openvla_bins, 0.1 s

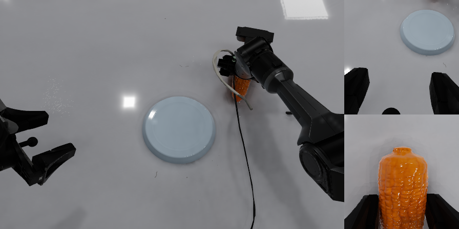R 200 -116 802, 14 4 99, 96 23 -15, 51. L -215 37 515, 61 -25 75, 68 65 -34, 68. Camera 694, 0 -45 -89

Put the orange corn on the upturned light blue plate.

128 128 128 128 127 128 31 128 128 128 128 128 128 230
